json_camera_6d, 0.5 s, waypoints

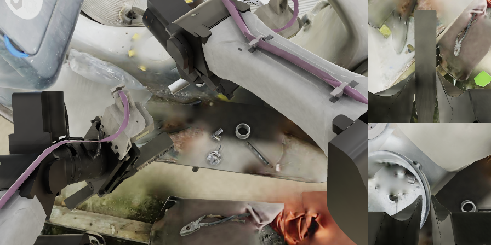R 93 -86 680, 53 -15 83, 56 80 -22, 11. L -95 69 665, 61 -8 79, 58 73 -37, 27. Camera 685, -6 -42 -90
{"right": {"position": [0.093, -0.086, 0.680], "rotation": [0.632, -0.587, -0.507, 0.565, 0.796, -0.217], "gripper": 0.011}, "left": {"position": [-0.095, 0.069, 0.665], "rotation": [0.540, -0.682, -0.493, 0.577, 0.727, -0.373], "gripper": 0.027}}

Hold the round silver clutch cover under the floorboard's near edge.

{"right": {"position": [0.095, 0.107, 0.607], "rotation": [0.482, -0.783, -0.392, 0.844, 0.535, -0.030], "gripper": 0.000}, "left": {"position": [-0.086, 0.063, 0.665], "rotation": [0.564, -0.654, -0.504, 0.540, 0.754, -0.374], "gripper": 0.000}}
